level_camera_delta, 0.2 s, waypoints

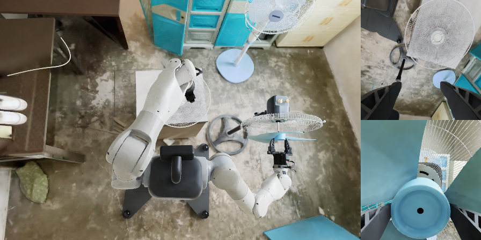R 681 1186 226, 6 -7 100, 100 -2 -6, 71. L 98 869 385, 21 96 18, -40 -8 91, 55. Camera 1409, 6 96 27, 100 -7 0

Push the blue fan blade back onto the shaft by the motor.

R500498510501500500460 L500500500500500500501
